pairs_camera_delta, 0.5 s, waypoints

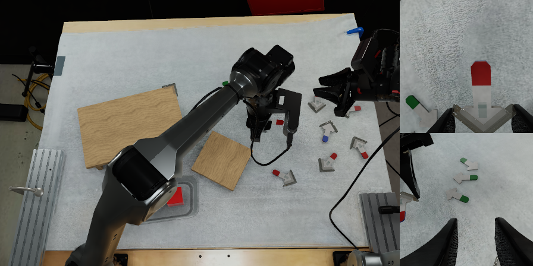R 285 -108 787, -72 -11 68, 50 -76 41, 30. L 154 -32 818, 27 37 89, -20 92 -33, 44. Camera 837, -2 -36 -93

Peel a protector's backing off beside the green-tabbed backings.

R: position x=-59 y=+31 z=-1 rotation rx=+7.4 ry=-12.6 rz=-11.3 grip=-1 | L: position x=-32 y=-29 z=-8 rotation rx=-1.7 ry=+2.9 rz=-10.7 grip=-44
